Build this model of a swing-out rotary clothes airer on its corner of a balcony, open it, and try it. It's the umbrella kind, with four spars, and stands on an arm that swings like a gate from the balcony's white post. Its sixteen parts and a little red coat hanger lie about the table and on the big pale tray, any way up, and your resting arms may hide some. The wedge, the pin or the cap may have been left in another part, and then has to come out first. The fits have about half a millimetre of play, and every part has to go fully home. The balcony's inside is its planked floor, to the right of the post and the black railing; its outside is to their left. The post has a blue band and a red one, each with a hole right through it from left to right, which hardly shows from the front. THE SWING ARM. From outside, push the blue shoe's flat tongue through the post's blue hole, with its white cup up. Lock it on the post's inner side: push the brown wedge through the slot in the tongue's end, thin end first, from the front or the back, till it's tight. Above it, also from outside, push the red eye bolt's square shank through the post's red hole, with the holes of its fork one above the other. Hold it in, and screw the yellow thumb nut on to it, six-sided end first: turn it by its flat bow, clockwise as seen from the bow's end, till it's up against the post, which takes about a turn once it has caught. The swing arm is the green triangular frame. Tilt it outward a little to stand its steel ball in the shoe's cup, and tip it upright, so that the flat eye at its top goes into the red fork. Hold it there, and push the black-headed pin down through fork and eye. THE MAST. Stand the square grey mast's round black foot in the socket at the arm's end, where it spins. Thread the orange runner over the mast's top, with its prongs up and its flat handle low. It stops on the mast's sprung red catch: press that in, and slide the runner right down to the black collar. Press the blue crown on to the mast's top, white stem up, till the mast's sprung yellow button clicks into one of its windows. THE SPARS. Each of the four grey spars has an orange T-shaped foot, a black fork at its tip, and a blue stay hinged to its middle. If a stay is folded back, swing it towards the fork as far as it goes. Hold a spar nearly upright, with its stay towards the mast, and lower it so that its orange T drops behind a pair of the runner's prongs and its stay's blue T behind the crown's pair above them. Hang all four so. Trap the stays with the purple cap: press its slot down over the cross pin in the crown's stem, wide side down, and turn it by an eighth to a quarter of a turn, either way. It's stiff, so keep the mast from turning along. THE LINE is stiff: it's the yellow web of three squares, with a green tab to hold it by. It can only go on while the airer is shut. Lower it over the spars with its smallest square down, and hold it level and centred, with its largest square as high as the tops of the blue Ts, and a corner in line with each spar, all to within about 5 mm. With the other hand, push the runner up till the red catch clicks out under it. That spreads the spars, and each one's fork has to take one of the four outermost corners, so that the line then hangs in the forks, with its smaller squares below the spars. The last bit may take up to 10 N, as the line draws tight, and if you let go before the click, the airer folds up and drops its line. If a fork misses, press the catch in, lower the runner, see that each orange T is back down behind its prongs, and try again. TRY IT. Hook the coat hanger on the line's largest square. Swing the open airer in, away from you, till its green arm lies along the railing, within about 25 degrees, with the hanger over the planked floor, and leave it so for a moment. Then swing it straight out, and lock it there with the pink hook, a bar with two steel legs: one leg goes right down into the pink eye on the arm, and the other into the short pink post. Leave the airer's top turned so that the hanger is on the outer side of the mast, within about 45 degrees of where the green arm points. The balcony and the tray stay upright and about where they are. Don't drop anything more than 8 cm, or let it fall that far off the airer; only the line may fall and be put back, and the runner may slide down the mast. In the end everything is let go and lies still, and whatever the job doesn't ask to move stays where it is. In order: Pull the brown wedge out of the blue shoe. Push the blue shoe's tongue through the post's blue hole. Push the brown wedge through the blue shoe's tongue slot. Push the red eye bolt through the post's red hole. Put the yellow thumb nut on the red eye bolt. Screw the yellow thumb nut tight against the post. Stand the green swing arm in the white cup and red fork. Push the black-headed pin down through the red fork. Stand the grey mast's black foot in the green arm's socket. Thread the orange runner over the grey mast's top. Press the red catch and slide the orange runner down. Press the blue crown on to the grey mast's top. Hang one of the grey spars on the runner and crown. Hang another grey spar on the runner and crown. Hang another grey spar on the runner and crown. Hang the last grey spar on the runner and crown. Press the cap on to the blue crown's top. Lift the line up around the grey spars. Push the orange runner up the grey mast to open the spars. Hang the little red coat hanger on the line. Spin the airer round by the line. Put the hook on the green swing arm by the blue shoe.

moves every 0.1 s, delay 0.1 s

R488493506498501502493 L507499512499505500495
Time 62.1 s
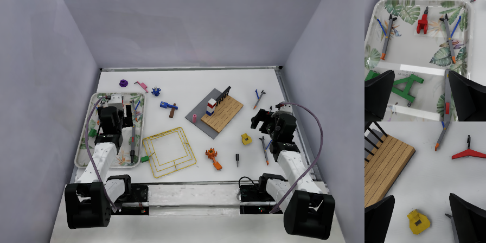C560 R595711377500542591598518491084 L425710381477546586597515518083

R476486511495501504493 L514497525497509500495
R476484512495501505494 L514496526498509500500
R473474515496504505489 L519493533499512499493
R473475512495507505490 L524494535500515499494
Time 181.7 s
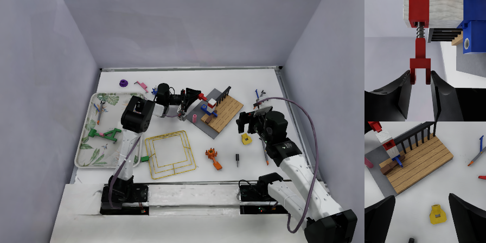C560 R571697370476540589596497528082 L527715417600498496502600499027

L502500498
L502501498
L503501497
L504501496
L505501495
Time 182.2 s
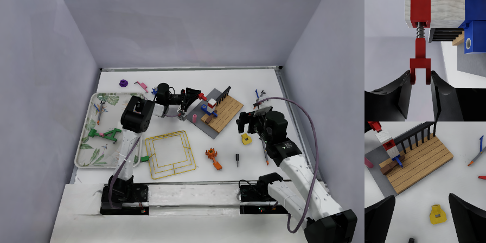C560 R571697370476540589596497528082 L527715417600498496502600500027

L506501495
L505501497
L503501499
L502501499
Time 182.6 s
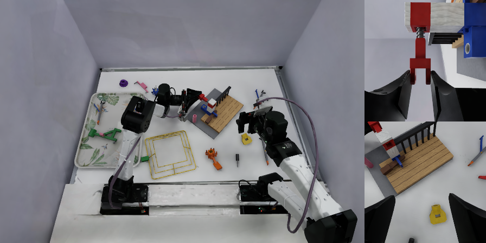C560 R571697370476540589596497528082 L528715416600498495502600499027

hold
hold
hold
hold
hold
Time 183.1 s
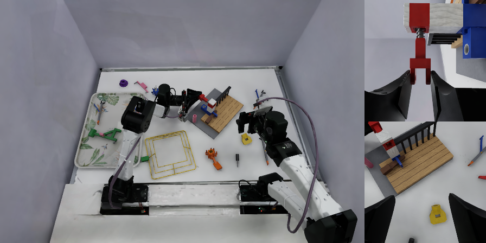C560 R571697370476540589596497528082 L528715416600498496502600499027

hold
hold
hold
hold
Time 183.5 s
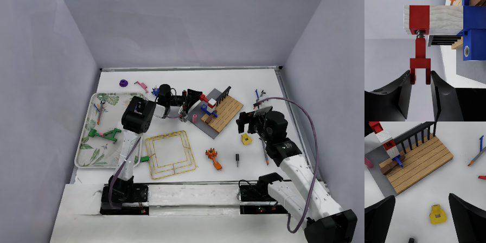C560 R571697370476540589596497528082 L528715415600498495502600499027

hold
L503500498
L507500494
L511500491
L513499489
L513499489501500501490
L512499490
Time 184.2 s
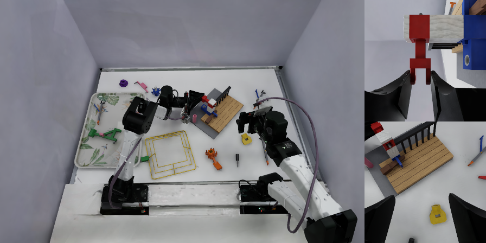C560 R571697370476540589596497528082 L531715413600498496502600500027

L511500490
L510500491
L508500493
L507501493499502500490
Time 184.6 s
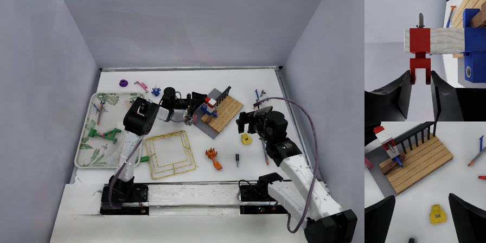C560 R571697370476540589596497528082 L534715410600498496502600501027

L506501493
L505501493499503500490
L504500494
L503500495
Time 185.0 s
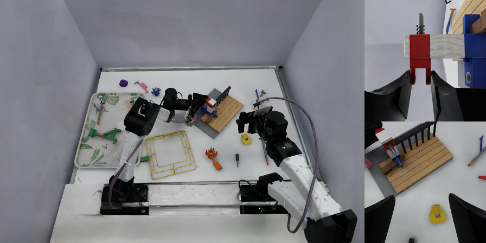C560 R572697370476540589596497528082 L536715409600498496502600501027

L503500495
L503500495
L501500497499501500490
L500500499
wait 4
R507514500496499497500
R513528499492497493500
R512528498492497493500
R512539493489495493500
R511548489486493493500
R514554486484492492500
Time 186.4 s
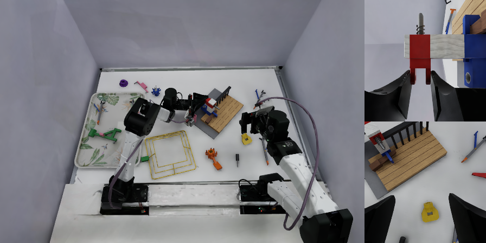C560 R576701371478544587596493528082 L536715409600498496502600500027

R516557483483491493493
R513556479483489495493
R511553477483489496494
R505541479486490498500
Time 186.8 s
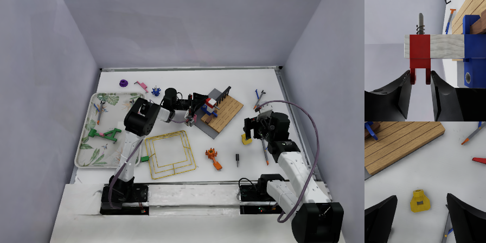C560 R583714369479555580594490531076 L536715409600498496502600500027

R500536478487490499500
R499533477489491501500
R499532476489492502500
R500531477489494502500
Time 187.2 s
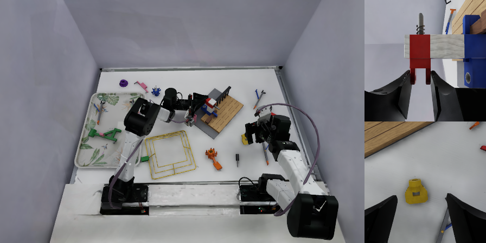C560 R586721366476562575592491537076 L536715409600498496502600500027

R497527479489494502500
R496525481490494503500
R496524481490495503500
R497524480490495503500
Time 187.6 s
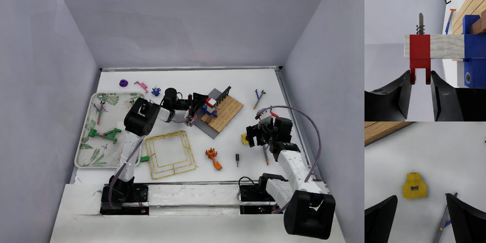C560 R588725364474564572591492540076 L536715409600498496502600500027

R496523480491495503500
R496522480491496503500
R494520482492496503500
R493517484492496503500
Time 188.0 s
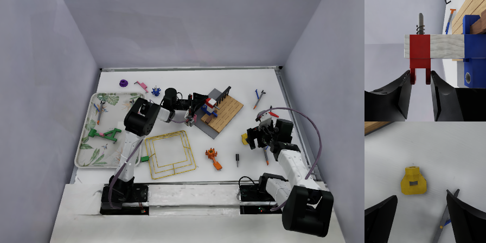C560 R589728362473566570591493542076 L536715409600498496502600500027

R493515485492497503500
R493514485493497503500
R494514486493498503500
R494513486493498503500
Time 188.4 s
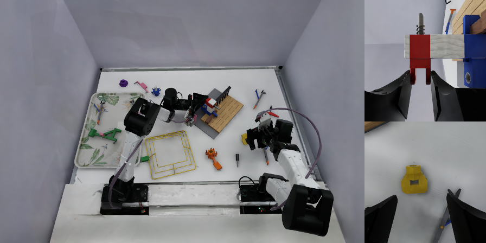C560 R588729362472567569590494543076 L536715409600498496502600500027

R495512487493498503500
R496509490495499502500
R497505494497499501500
R498502497
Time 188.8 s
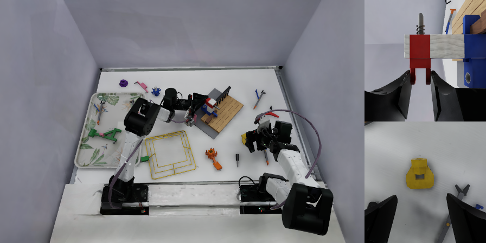C560 R587732359470570564590498544076 L536715409600498496502600500027

hold
R500498502
R501498502
R501498502
R501498502
R500498502
R500498502
R501498502
R501498502
R501498502
R497506508
R496512512
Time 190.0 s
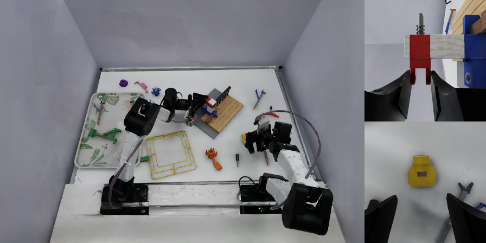C560 R587732358469571563589499545076 L536715409600498496502600500027

R495517515502501500500
R495520514
R499512511502503499500
R500505514504503499500
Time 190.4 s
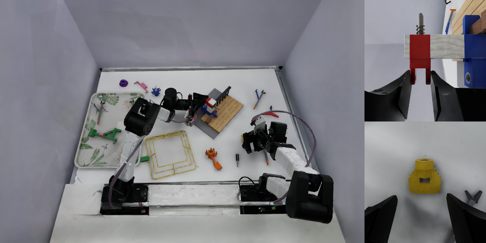C560 R585738360467572561588501547076 L536715409600498496502600500027

R501503514504503499500
R500508511502503499500
R499510508501503499500
R499509508501503499500
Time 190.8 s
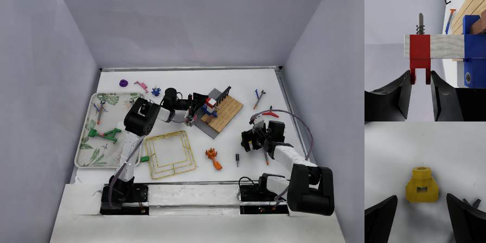C560 R584739363467570563588499547076 L536715409600498496502600500027

R499508508501503499500
R500506508501503499500
R501505505501503499500
R501503503501503499500
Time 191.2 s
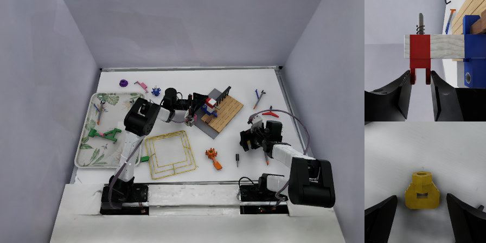C560 R584741365468570564589499547076 L536715409600498496502600500027

R502503502500503499500
R501503501
R501503501
R501502500
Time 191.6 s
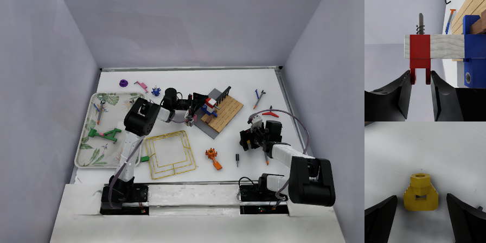C560 R584741365469570564589498546076 L536715409600498496502600500027

R501502500
hold
hold
hold
